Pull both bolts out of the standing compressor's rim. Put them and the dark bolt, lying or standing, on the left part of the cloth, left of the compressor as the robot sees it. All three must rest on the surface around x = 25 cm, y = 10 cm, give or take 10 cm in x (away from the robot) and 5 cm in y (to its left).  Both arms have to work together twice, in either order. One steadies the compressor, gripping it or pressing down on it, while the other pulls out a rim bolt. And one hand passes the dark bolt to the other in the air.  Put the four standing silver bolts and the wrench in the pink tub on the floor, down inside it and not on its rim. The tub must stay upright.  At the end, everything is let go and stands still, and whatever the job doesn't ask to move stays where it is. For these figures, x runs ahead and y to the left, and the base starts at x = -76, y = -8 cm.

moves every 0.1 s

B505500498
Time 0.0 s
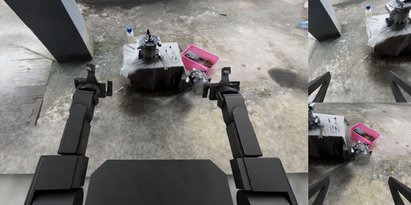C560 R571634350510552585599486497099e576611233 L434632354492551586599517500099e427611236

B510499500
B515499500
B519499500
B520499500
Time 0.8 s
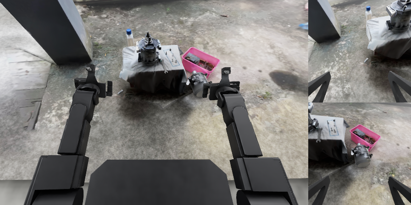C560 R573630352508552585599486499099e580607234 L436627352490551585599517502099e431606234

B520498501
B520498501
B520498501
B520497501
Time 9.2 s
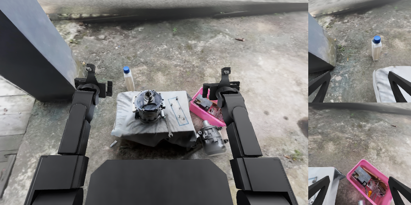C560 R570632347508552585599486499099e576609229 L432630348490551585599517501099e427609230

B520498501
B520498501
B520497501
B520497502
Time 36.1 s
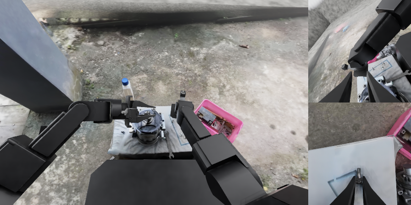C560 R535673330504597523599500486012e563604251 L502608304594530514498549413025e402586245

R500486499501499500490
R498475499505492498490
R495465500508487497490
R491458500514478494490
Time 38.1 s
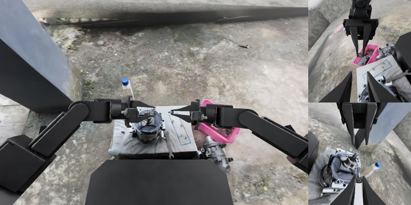C560 R516613306408531522504451587012e621575253 L502608304594530514498549413025e402586245

R481495503501497502490
R485494501
R492494501
R496493502
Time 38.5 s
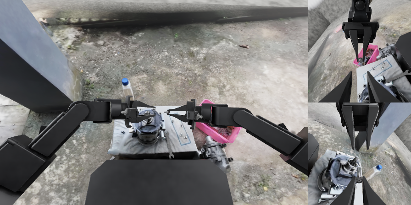C560 R513614306407530520504452588012e619576255 L502608304594530514498549413025e402586245

R495493502
R495492502
R495492502
R495493501
R496495499
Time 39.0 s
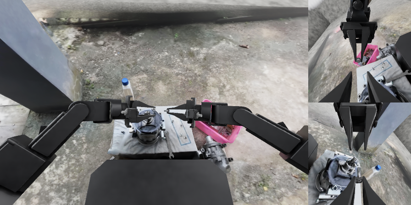C560 R513613307407530521503451587012e618576256 L502608304594530514498549413025e402586245

R497497498
R498497499
R498497499
R498497499
R499498499
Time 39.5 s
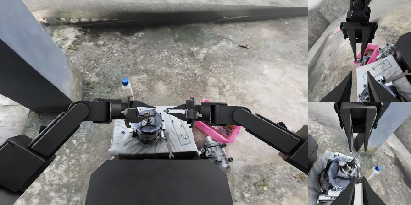C560 R512613307407530520503451587012e618576256 L502608304594530514498549413025e402586245

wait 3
L506501501
L513502502
L522504504
L529505504
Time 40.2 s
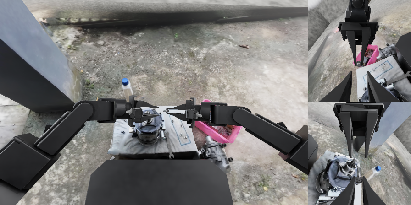C560 R512612307407529520503451587012e618576256 L506608304594531514497549413025e405587247

L524505503
L517505503
L509504503
L506502502
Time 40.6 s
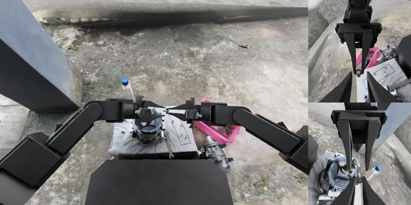C560 R512612307407529520503451587012e618576256 L510609305594530513497549413025e409590249

L505501501
L505501502
L505501501
L504500501
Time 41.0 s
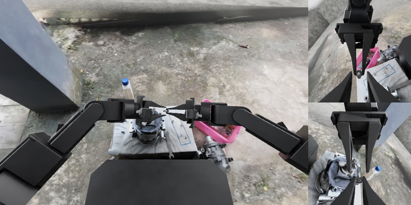C560 R512612307407529520503451587012e618576256 L511610305594530514497549413025e410590249

L502500500500500500475
L501500501500500500475
L501500500500500500489
L500500500500500500492
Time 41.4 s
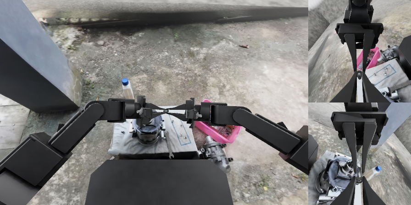C560 R512613307407530520503451587012e618576256 L511610305594530514497549413009e410590249

L501500500500500500492
L500500500500500500492
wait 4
R500499500500500500516
R500499500500500500516
R499499500500500500514
hold
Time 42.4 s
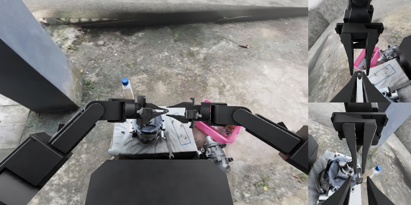C560 R512613307407530520503451587026e618576256 L512610305594530514497549413009e410590249

hold
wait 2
R506499499 L492499499500499500492
R513499497499502500500 L484498498499498500492
R518511494494512500500 L468506498494491503492
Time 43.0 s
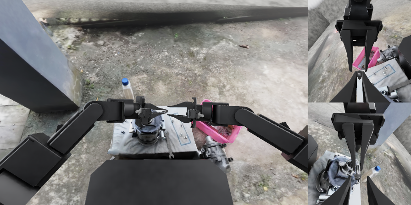C560 R514612308407529524507451587026e619577253 L509610305594531516499547412009e408590246

R518523489490521500500 L455514498490484505492
R510541478483528502500 L448526496486477507492
R504547478480534503500 L446532495483472508492
R498550480480537504500 L444534493481471508492
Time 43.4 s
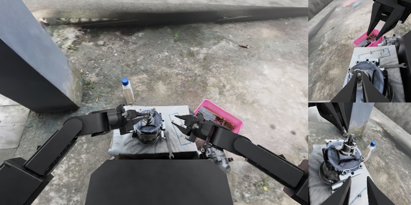C560 R520627303426537555547470583026e615585235 L490622304580546538528527408009e403590229

R495549480480538505500 L443533493480470508492
R499553481479538504500 L446534494481469508492
R502558481479539503500 L451535492481469508492
R504559481479538502500 L465541487480468507492
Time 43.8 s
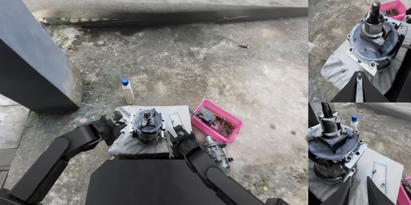C560 R519645298462552577587492549026e595599215 L469638302550570552565509425008e405591213

R502557479479535502500 L475546486480467506492
R503546483484527501500 L484552483480470506492
R503537485488519500500e458506482 L485553484482472506492
R505524489492510499500 L490546488487481503492
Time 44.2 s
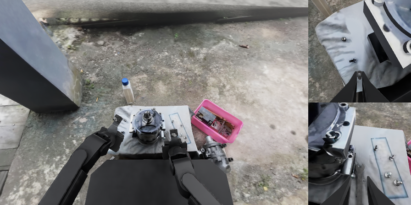C560 R518658295486564575598501518026e575604206 L463657297523585547590500456008e420598205

R506516490495504499500 L494541490491489502492
R505509492 L491530495495494502492
R506509492497500499500 L496519499498497500492
R505509492 L496508503
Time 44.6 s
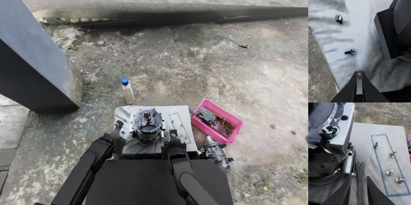C560 R518659294487565575599501516026e573604205 L461668294518589542593499462008e425600205

R507509493 L497502502
R506508493 L499499502
R504505495 L499499502
R501502498 L498499502501500500522
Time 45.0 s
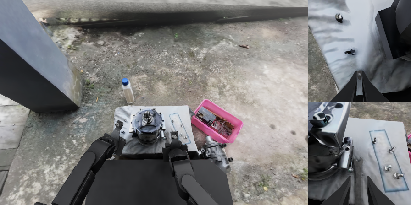C560 R520661293488567574599501516026e574604204 L461669294518589543593499462010e425600205

L498499502501500500522
L498500501500499501517
L498500501
hold
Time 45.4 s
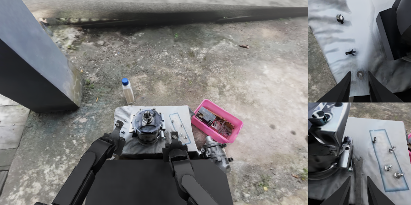C560 R520661292488567573599501516026e574604204 L461669294517589543593500463029e425600205

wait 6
R500508499 L500493500
R500516498 L500486500
R500524497500499499500 L498474505503501499500
R498526498 L495465507505501497500
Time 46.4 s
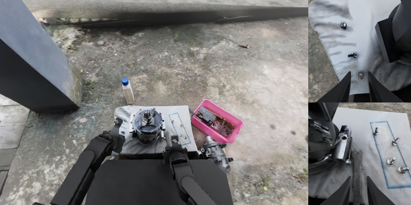C560 R521669290487567573599500517026e573604204 L461663296518588544593499463029e424599205

R497519502 L484460509507502498500
R496511505 L475457512508503498500
R496504506 L470453518510503498500
R498504504 L469451522513503497500
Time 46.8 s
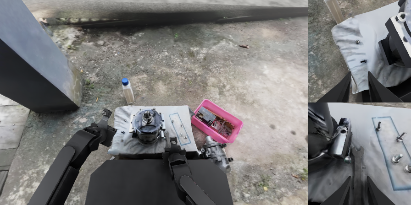C560 R520672290487566574598500517026e572604206 L454647302525581553592497461029e416596204

R499504503 L470450523513504497500
R499504503 L468452522512504498500
R499504503 L472452523512503497500
R499504503 L473455522511502498500
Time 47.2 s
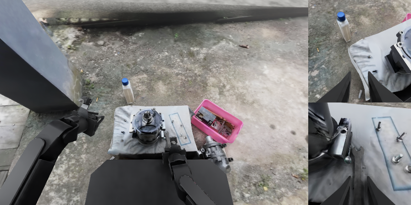C560 R520672290487566574598500517026e572604206 L444632310532572562590497458029e407591205

R499504503499499500474 L481466516509503499500
R499504503499499500474 L484475511507502500500
R498504501498499499487 L492485505503502500500
R498502499499500500490 L496493501
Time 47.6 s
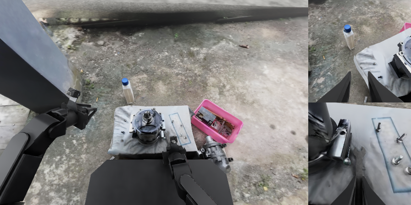C560 R520672291487566574598500517011e572604206 L439623315534565568590499456029e402588207

R499502499499500500490 L499495500
R499502499499499499490 L499496499
R499502499 L499496499
R499502499 L499496499
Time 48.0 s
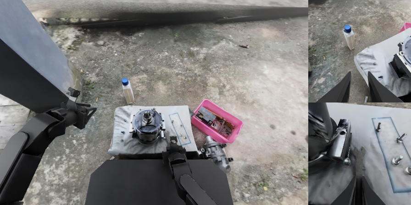C560 R520672291487566574598500517011e572605206 L438622315534565568589499455029e402587207

R498502499 L500496499
R498501499 L501498499
R499502499
R499502499
R498502499
R498502499
R499502499
R502501498
R505501497
R509500495
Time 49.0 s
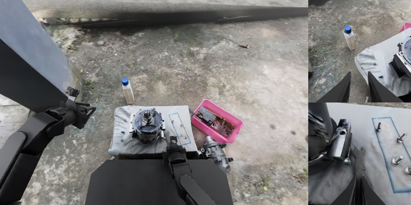C560 R520672291486566574598500518011e573604206 L438621315535565568589500455029e401587207

R514498493
R519494492
R521490490
R523482495500499499490
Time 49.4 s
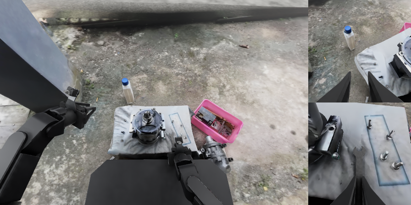C560 R527671290487568572598499519011e579603205 L438621315535565568589500455029e401587207

R522474499500496498490
R526466511501489495490
R528461524501484492490
R534457542504481491490
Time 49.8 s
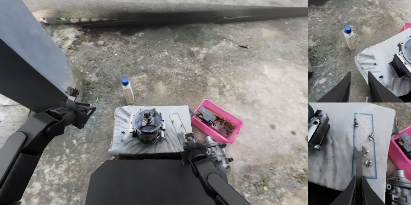C560 R540664292483574565593492535011e595597208 L438621315535565568589500455029e401587207

R533455554506479492490
R539464550505482492490
R544473542504485492490
R547482537502486493490
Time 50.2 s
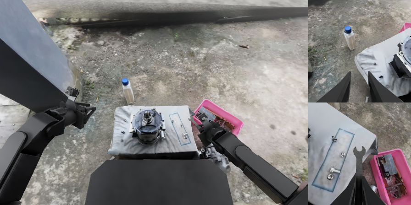C560 R555654309473575561580482558011e614588224 L438621315535565568589500455029e401587207

R552487538501488492490
R559490540501490491490
R556491539501490493490
R556496538501494494490e514479528
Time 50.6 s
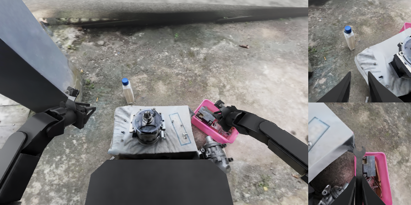C560 R577650324471577556567475569011e624577237 L438621315535565568589500455029e401587207

R556501537501497495490e508484527
R554507535
R557506538
R557506536
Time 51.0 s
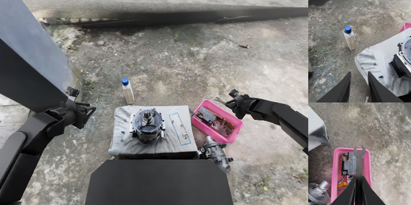C560 R597652339470577557565473571011e625572249 L438621315535565568589500455029e401587207

R554509532499501498490
R540509523
R527508517498502498490
R508507506
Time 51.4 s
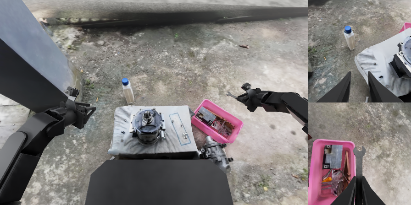C560 R613654347473578557566473570011e623568261 L438621315535565568589500455029e401587207

R498504503
R492501501
R492500502
R492499502
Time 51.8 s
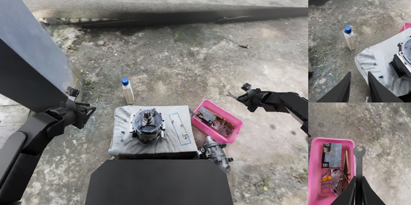C560 R613655347473578556566473570011e623568262 L438621315535565568589500455029e401587207

R493499503
R495498503
R497498502
R498498501
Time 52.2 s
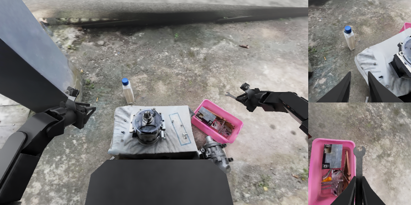C560 R612655348472578556566473570011e622568263 L438621315535565568589500455029e401587207

R499498500
R498498501
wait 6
R501507499e500507500 L500506500e501507499
R501514499e500514500 L500514500e501514499
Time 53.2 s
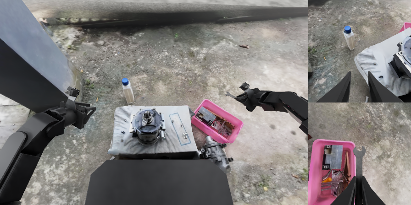C560 R611655348472578556565473571011e622568263 L438622315535565568589500454029e401587207

R501521499e500520500 L500520500e501521499
R501527499e500526500 L500526500e501527499
R501532499e500531500 L500531500e501532500
R501536499e500535500 L500535500e501535500
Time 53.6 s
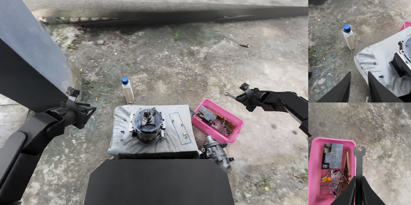C560 R611660348472578556564472571011e621573263 L438626317536564568588500453029e400591209

R500539500e500538500 L499539500e501539499
R501541499e502540499 L499543500e500543500
R504541498499503501490e506540498 L500544500e500547500
R506540498499503501490e510541497 L501544500e499550500
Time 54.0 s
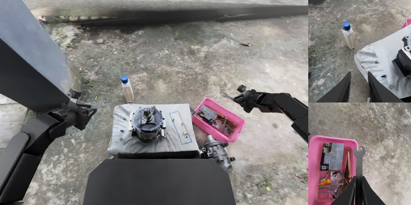C560 R611663347472578556563472572011e618575263 L438628315536564568588501453029e402591207

R505541498e513542496 L500543500e497553500
R503540500500503501490e516543495 L500544500e495555500
R502539501500503501490e520543494 L500543501e493558500
R503538501499503501490e524544493 L500543500e492561500
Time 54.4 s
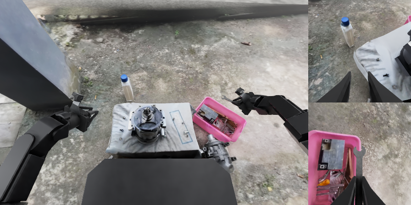C560 R612666347472578555563472573011e616576265 L439631314535565568588501453029e405591206

R504531501499503501490e528538491 L501536501e490557501
R503524501500503502490e532533488 L500528501e488552501
R503529499e533536488 L500530502e488556501
R505527498e532534487 L501528502e488553501
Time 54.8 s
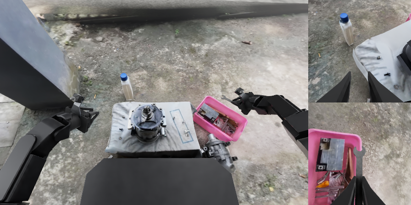C560 R607663350472578556565473571011e609574268 L434630318536565567588500452029e399589212

R504531499e532538487 L500531502e488557501
R504529498e532535488 L500528502e488554501
R502531500500503502490e532539487 L499532502e488558501
R502529499e532536488 L500529502e488555501
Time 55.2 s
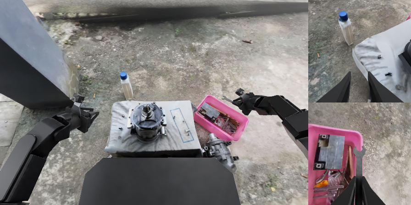C560 R612667351471578555564472572011e615577269 L439633316535565568589500454029e406592209

R500524501500503502490e533533487 L499526502e488552501
R502529499e533536487 L500530502e488556501
R504527498e532534487 L500527503e488553501
R504531499e532538487 L500531502e488557501
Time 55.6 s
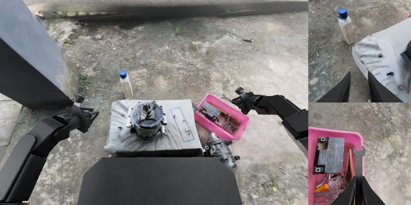C560 R615670345471578556565473571011e618581263 L442636312536565567588500453029e408595205

R504529497e532536487 L500528502e488554501
R502531500499503501490e532539487 L500532502e488558501
R501529498e532536487 L500529502e488555501
R500524500e533533487 L500526502e488552501
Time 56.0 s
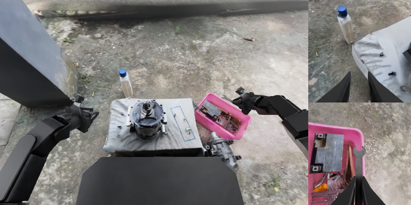C560 R610665349472578556566474570011e613576267 L438632316536565567588500453029e403591209

R501529498e533537487 L500530502e488556501
R505528497e532534487 L500527503e488553501
R504532498e532539487 L500531502e488557501
R505531495e532536487 L500528502e488554501
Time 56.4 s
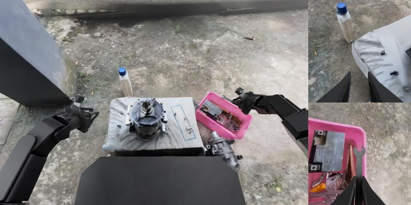C559 R608663353472578556565473570011e610574271 L435630321536565567588500452029e399589215

R503526498500503502490e532533487 L500526502e488552501
R502525497e532532487 L500524502e488550501
R506524497e531530488 L500522502e488548501
R506525496e530529488 L500520503e488546501
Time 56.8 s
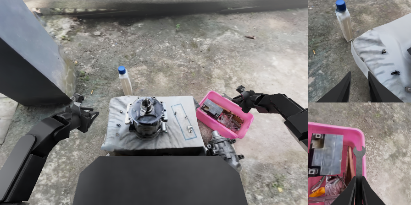C560 R610663348471577557566473570011e615576264 L439632313536565567589499454029e404592206

R503526495e527529489 L499520503e488544501
R502526495e525529489 L499521502e488542501
R503526494e524529489 L498521502e488540501
R504527493e522528490 L498521502e489539501
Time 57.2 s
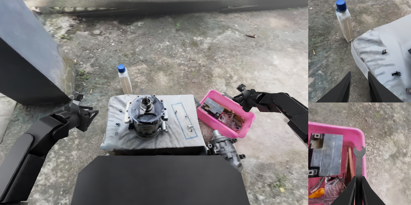C560 R609661349471577557566473570011e616575264 L438630313535565567589499454029e403591206

R504527493e520527491 L498521502e490538501
R504526494e518527492 L499521502e491536501
R503526494e516527493 L499520501e492535501
R503526494e514526494 L499521501e493533500
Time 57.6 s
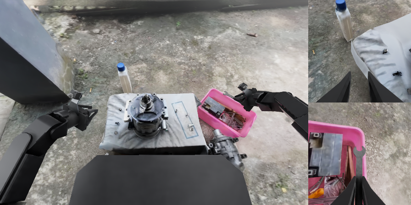C560 R609661351471577557567473569011e617575265 L437630317536565567588499453029e400593210

R503527494e512526494 L499521501e494532501
R504527494e511525495 L498522501e494530501
R503527494e509525495 L499521501e495529500
R504527494e508524496 L499522501e496528500
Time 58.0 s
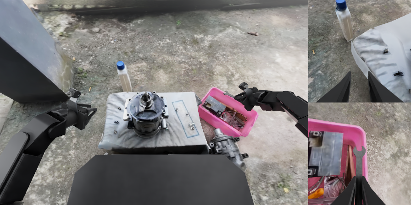C560 R610659348471577557566473570011e619573262 L438627315536565567588500453029e400591208

R504525495e506523496 L499521501e497526500
R504524494e505521497 L498520501e498523500
R504522495e503520497 L499519501e499521500
R503521495e501519498 L499518501e500519500
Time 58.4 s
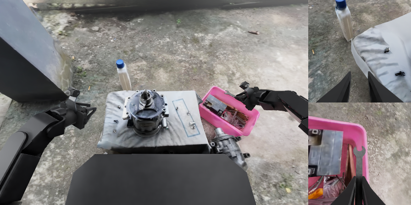C561 R611656350471577557566473570011e621570263 L438624316536565567588500453029e400589209

R502518496e501516498 L499515501e500516499
R503516495e501513498 L499511501e500513500
R503513495e501510498 L499509501
R503509496 L499506500
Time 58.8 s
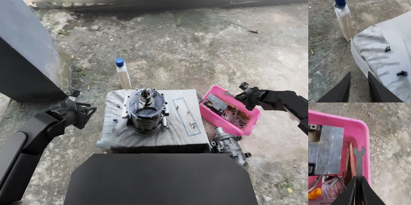C560 R611655350472577557565471571011e621569264 L439623318536564567588500452029e400588211

R502507495 L499505500
R503507495 L498505500
R503507495 L498505500
R503507495 L499505500
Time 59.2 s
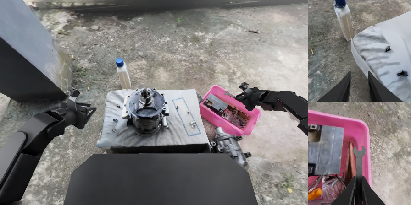C560 R612656349472577557565472570011e621569263 L439623318536564567588500453029e400588211

R503506496 L499505500
R501504498 L500504500
R500502500 L500503500
hold
